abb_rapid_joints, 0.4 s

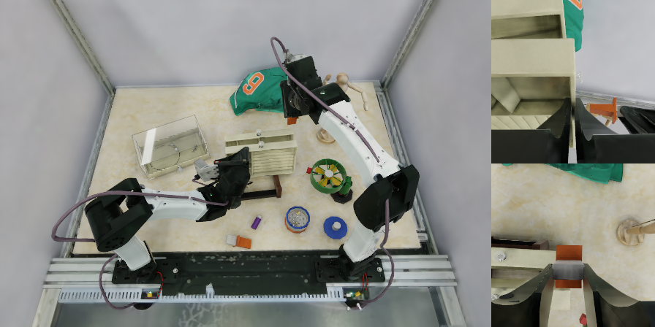R joints 26 98 102 -48 14 9, 422 -145 257, 72 9 -69, 17 -98 5, 28. L joints -59 95 43 32 -58 -107, 330 5 167, 98 1 -19, 19 0 98, 4. Camera -165 -23 952, 50 2 -87, 0 -100 -3
T_ROB_R: MoveAbsJ [25.7,98.3,102.0,-48.3,13.9,8.5], vmax, fine, tool0;
T_ROB_R: g_MoveTo 27.8;
T_ROB_L: MoveAbsJ [-59.1,94.7,43.0,31.9,-57.9,-107.0], vmax, fine, tool0;
T_ROB_L: g_MoveTo 3.6;

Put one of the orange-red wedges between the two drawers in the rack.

T_ROB_R: MoveAbsJ [29.9,108.5,116.7,-63.3,16.1,18.7], vmax, fine, tool0;
T_ROB_R: g_MoveTo 0.0;
T_ROB_L: MoveAbsJ [-59.2,96.2,42.9,33.8,-57.9,-108.0], vmax, fine, tool0;
T_ROB_L: g_MoveTo 0.0;
